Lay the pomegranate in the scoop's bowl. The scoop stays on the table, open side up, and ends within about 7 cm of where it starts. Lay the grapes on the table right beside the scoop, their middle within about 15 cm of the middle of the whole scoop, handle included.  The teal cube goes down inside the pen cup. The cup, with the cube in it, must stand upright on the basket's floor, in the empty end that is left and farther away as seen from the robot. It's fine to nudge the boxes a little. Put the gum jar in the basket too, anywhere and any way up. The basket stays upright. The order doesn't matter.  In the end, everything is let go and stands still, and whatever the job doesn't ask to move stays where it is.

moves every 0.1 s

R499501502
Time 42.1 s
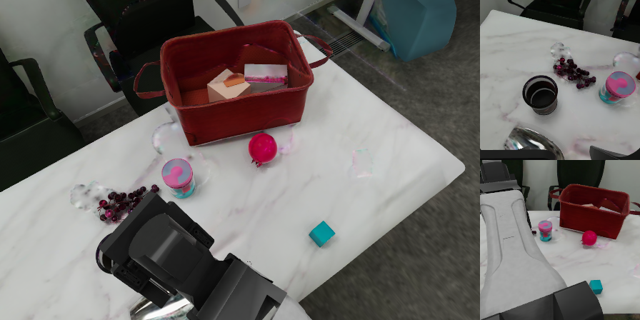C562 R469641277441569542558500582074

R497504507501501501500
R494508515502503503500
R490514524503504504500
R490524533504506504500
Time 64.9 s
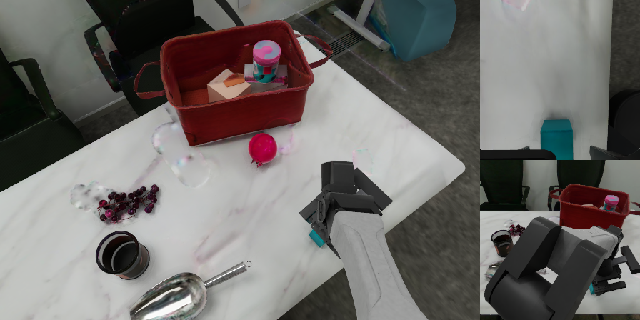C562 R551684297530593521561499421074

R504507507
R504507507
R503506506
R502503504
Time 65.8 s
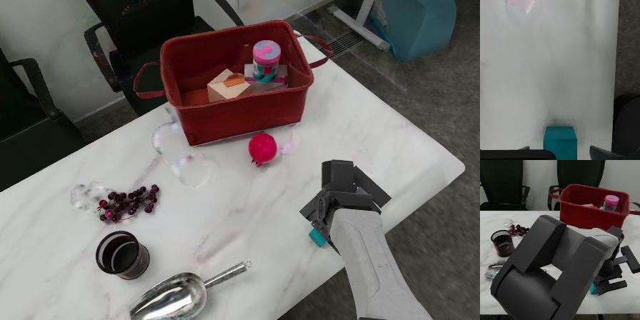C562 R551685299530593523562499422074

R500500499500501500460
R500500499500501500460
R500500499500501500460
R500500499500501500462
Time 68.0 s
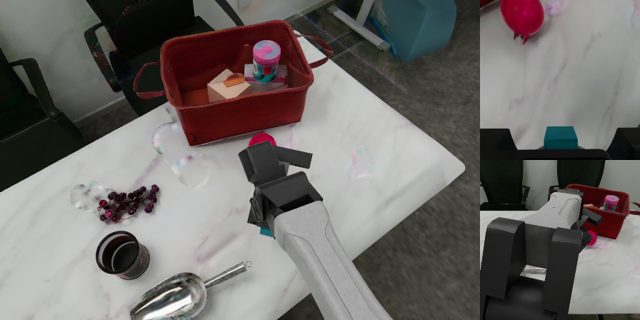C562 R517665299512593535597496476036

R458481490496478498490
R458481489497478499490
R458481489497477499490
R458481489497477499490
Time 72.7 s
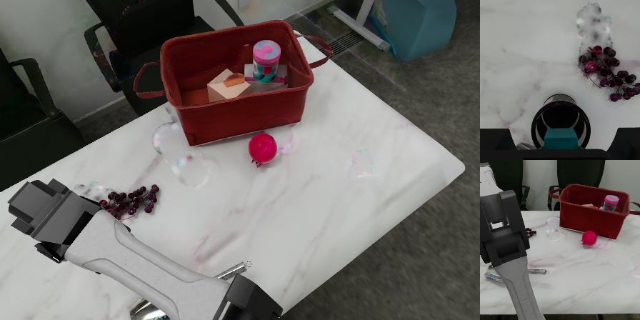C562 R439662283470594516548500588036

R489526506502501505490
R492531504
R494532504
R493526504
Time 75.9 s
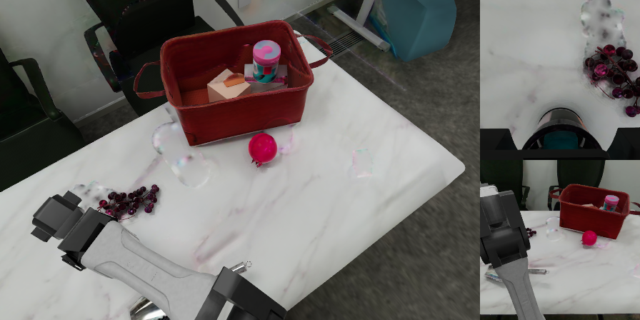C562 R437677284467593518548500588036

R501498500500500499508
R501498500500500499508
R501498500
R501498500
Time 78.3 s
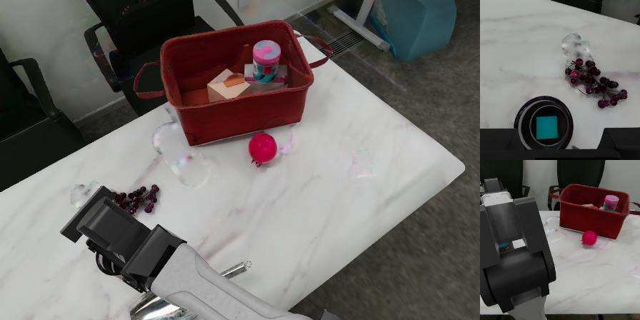C562 R447663286444576533552501585029

R497480511513498517500
R498481510513498518500
R501483508511498515500
R501483510512499515500
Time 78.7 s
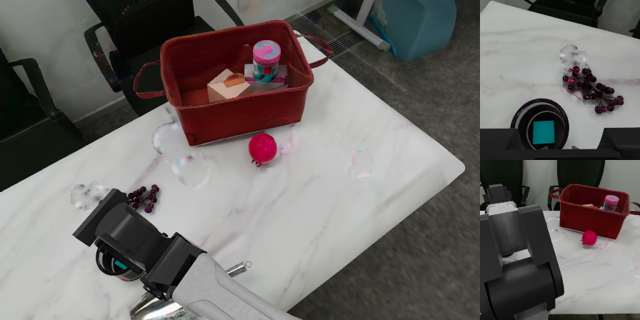C562 R448663287437568537552502585029

R500482511513499516500
R501484508511498514500
R500483506509498511500
R497481506508498509500
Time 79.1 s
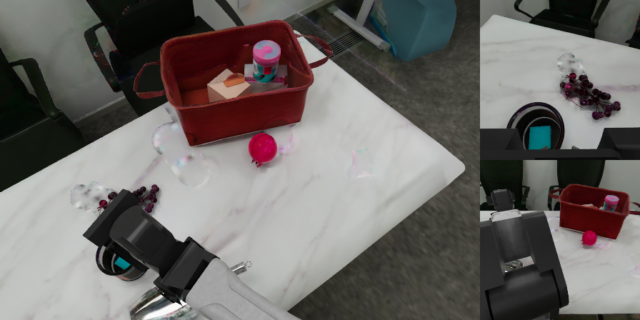C562 R448663288432561540552502585029

R498482504508498507500
R501485502507498506500
R502487502506498505500
R502488502505499504500
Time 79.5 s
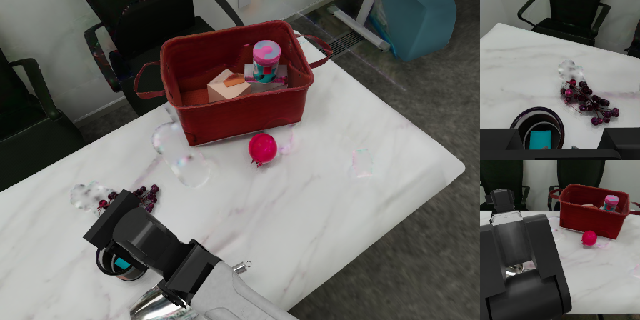C562 R448660289429556542551501586029

R500492503503499503500
R500498501
R501503500
R502504499
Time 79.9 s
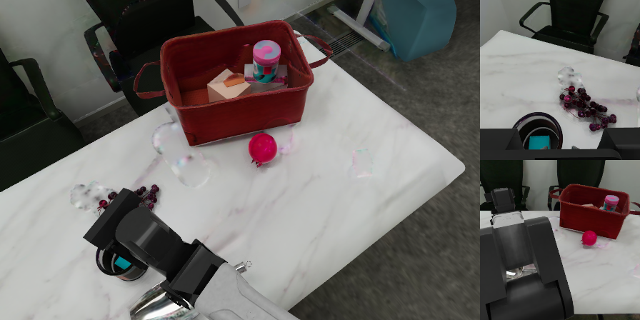C562 R447658289427553542550500586029

R501503499
R501502499
R501502499
R501502499
R501502499
R501502499
hold
R493509505
R486515510500501499500
R483517512
R481519513
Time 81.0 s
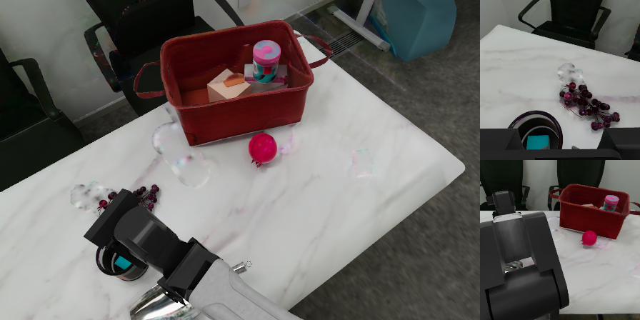C562 R446664290428556541550500586029

R482512513502502502500
R481505514503502504500
R482500513504502504500
R485503511503501503500
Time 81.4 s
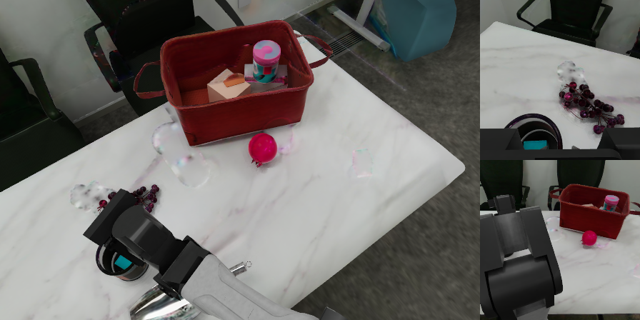C562 R444667292428556542550500586029

R487504509502501503500
R488506508502501502500
R490505507
R492508506
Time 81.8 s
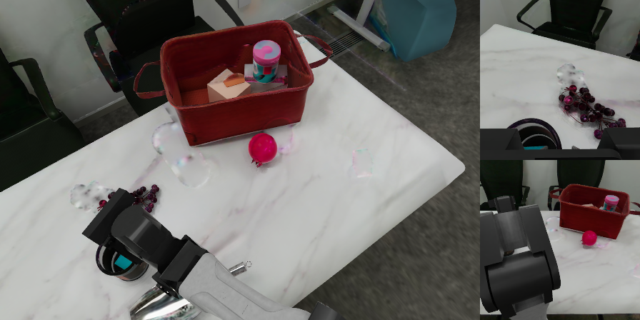C562 R442668293427554542550500586029

R492510505
R493510505
R494510504
R496510503
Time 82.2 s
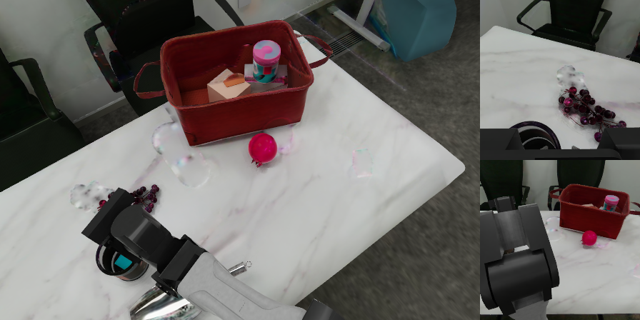C562 R441668294427553543550500586029

R496509503
R496509502
R497509501
R499505501
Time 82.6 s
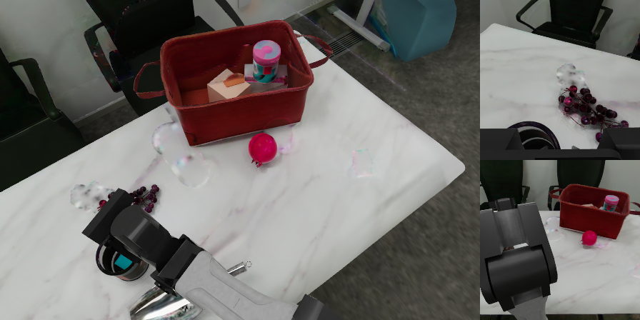C562 R441671294427554542550500586029

R500501503
R500499502
hold
hold
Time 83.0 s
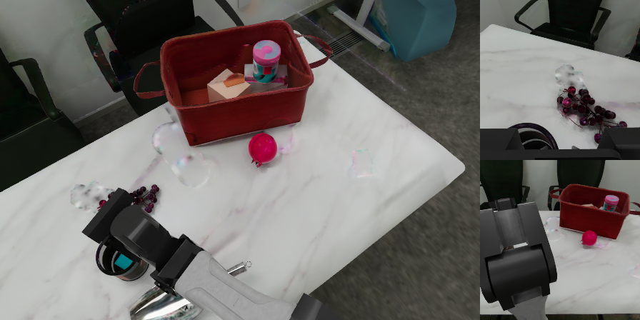C562 R440670295427553543551499586029

hold
hold
hold
R500500499499500500471
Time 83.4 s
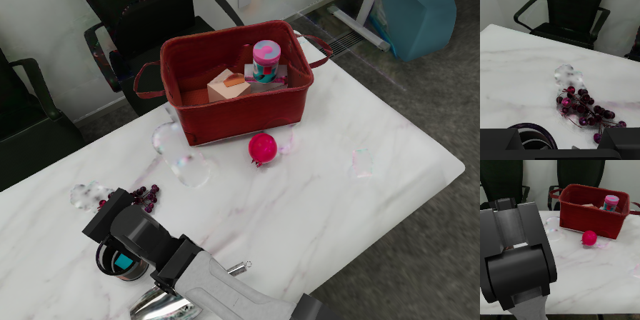C562 R441670295428553544551499586023

R500500499499500500471
R500500499499500500484
hold
hold
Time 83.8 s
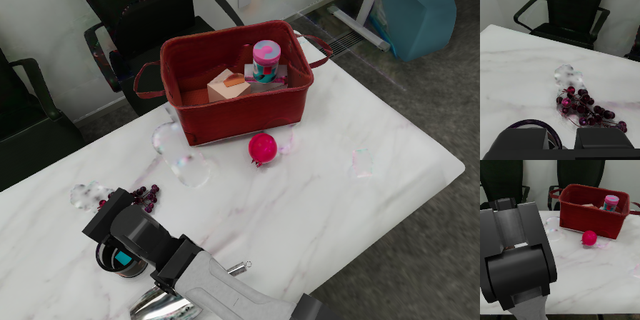C562 R440670295428553544552499586003

hold
R500491499501500502497
R500481499503500504497
R501470501504501505497
R502460503504502507497
R506449509505504508497
R508440516505507508497
R509437524505508508497
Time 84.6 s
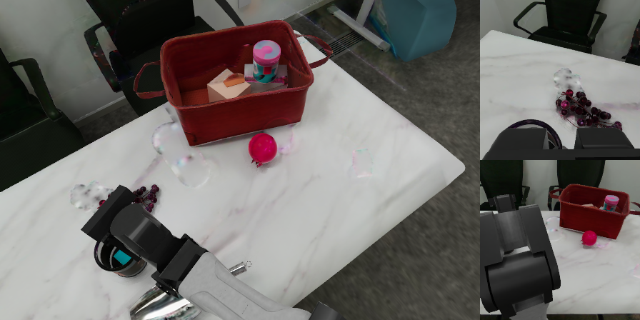C562 R442665296428552546553500585003

R512435533504510508497
R516437537504511507497
R519441535504511506497
R520445533503510506497
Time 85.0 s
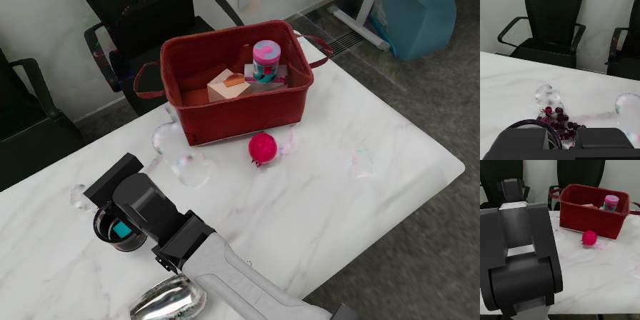C562 R445653307431548554562501578003

R520448532503509506497
R521450533503509506497
R520451534503509505497
R519454534503508505497
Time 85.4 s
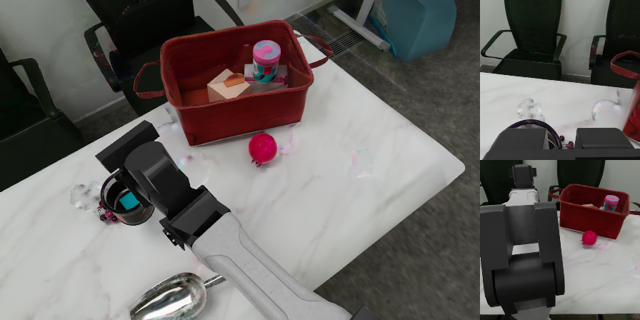C562 R451643318435545562570502571003

R518459534502508505497
R518465534501507504497
R519470533500507503497
R518470533501507504497
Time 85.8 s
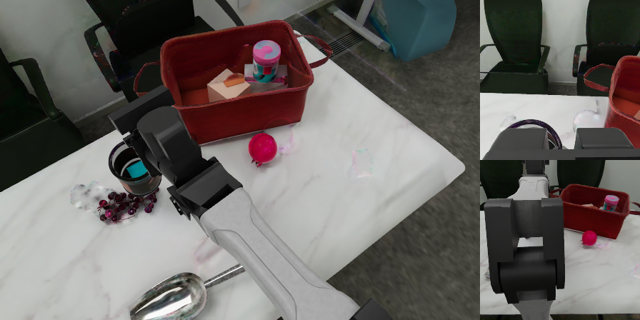C562 R457634330441542569577503564003

R518468532502507504497
R517466532502507505497
R518465533503507505497
R519465534503507506497
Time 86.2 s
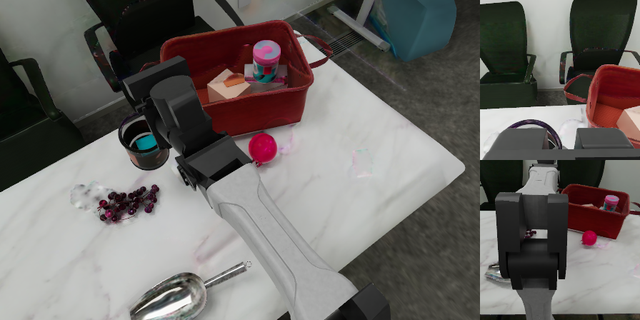C562 R463628341446539575582505557003

R520467534503507505497
R520468534503507505497
R519470534503507505497
R519471534504507505497
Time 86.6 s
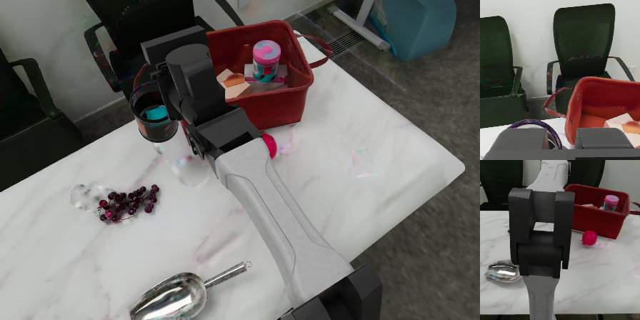C562 R468622353452536580587507549003

R520472534504508505497
R521475536505509504497
R522476536505509503497
R523480537506510502497
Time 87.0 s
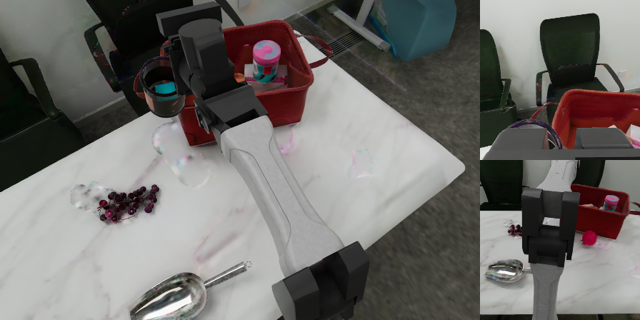C562 R473618365457532585590508543003

R523483536506510502497
R518485525504508501497
R516487522504507500497
R514487519504507500497
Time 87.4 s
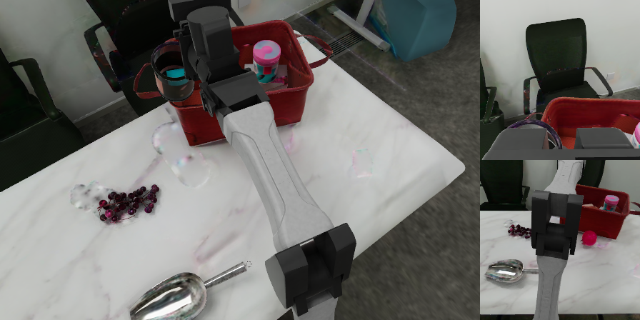C562 R477618374463530588593507536003

R514487518505506500497
R514489516505506499497
R515490515504506499497
R513488514505505499497
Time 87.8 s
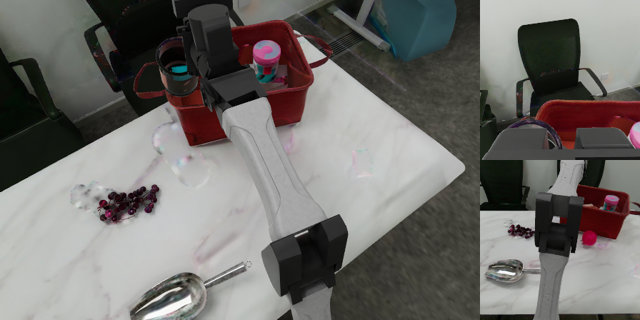C562 R479620378468530590595506532003

R511486512505505499497
R511487510505504499497
R511486510505504499497
R511487510505504498497
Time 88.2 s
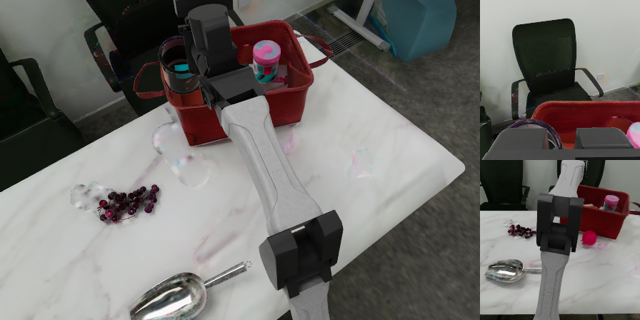C562 R479622381470530591595505529003

R510486509505504498497
R510485507505503499497
R509484504505502499497
R509483503505501499497
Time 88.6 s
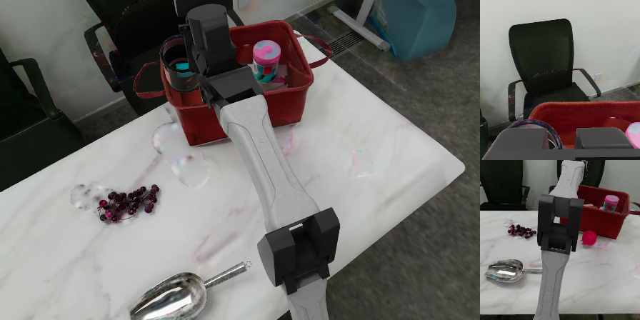C562 R480622382472529591596505528003

R508483503505501499497
R508483503505501499497
R508483503505501499497
R505484502504501500497
R502486501503500500497
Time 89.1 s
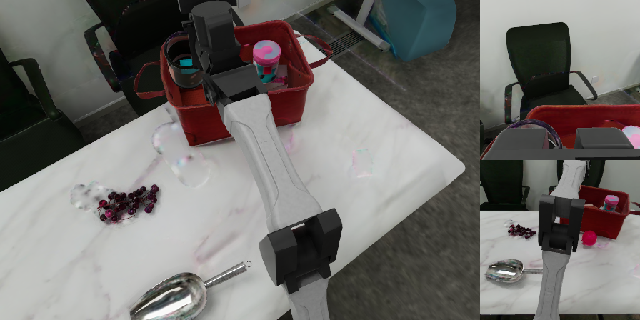C562 R482619383473527593596503527003

R500491500
hold
R498508500
R498509500
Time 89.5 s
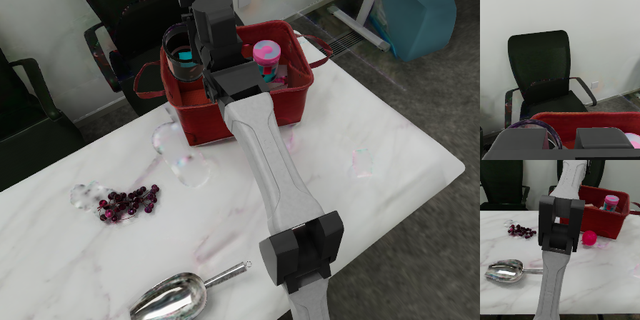C562 R482616383473524593596503527003

R499509500
R498508500
R499507499
R499505499
